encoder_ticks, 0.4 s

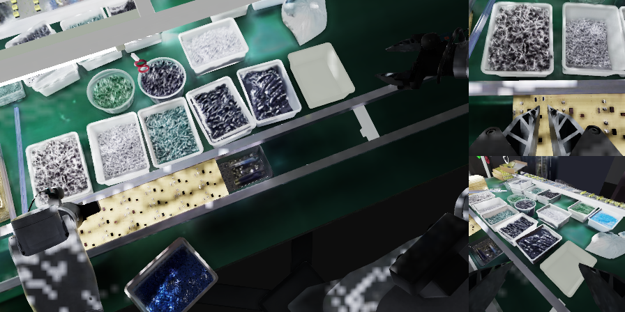R joints 13 33 -12 -120 65 32 32, 361 -392 314, 76 33 -57, 40 -91 1, 78. L joints 4 -37 17 -57 -80 44 -20, 579 382 141, 42 -13 -90, -30 -95 0, 8. Camera 167 222 1058, 29 -23 -93, -63 -78 0
2195,2420,1909,688,2792,2417,2413,78,2092,1629,2237,1396,1133,2551,1823,8

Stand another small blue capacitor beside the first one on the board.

2195,2420,1909,688,2792,2417,2413,78,2085,1640,2235,1382,1132,2554,1827,7
